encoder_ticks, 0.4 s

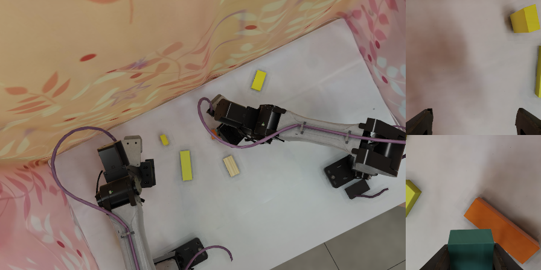R joints 45 104 69 -33 -10 32, 271 -2 87, 14 38 -91, 28 -90 -33, 28. L joints -8 85 67 -61 4 15, 290 258 151, 18 -9 -98, -41 -91 1, 60. Camera 221 89 1227, 6 -3 -100, -47 -88 0
2558,3235,2838,1668,1938,2407,28,1953,3013,2809,1353,2088,2223,60

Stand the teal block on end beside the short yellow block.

2598,3235,2776,1845,2017,2273,12,1953,3013,2809,1353,2088,2223,60
